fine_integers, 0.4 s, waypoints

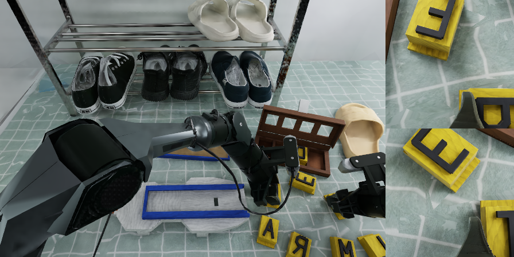R 255 -301 31, 49 9 -87, 18 -98 0, 47. L 278 -154 29, -13 -57 -81, -98 22 1, 47. Camera 2 35 527, 69 0 -72, -1 -100 0
25455,-30097,3052,-29816,-2697,-7949,4697,27792,-15409,2883,16318,-20332,5153,4735

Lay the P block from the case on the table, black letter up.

25455,-30114,3042,-29820,-2738,-7952,512,27795,-15409,3047,16306,-20330,5215,5956
